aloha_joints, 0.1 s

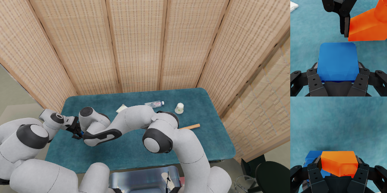R joints 34 46 30 -89 -22 140 120, 372 402 111, 0 22 -97, -100 9 2, 60. L joints 77 36 -40 -120 -8 120 94, 426 450 61, -5 -64 -77, -99 10 -2, 61. Camera -85 23 1083, 65 -2 -76, -2 -100 1
[1.339, 0.624, -0.699, -2.099, -0.138, 2.101, 1.636, 0.72, 0.599, 0.795, 0.531, -1.554, -0.383, 2.435, 2.098, 0.71]

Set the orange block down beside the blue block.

[1.374, 0.610, -0.663, -2.064, -0.107, 2.024, 1.680, 0.24, 0.682, 0.881, 0.476, -1.453, -0.407, 2.427, 2.158, 0.24]
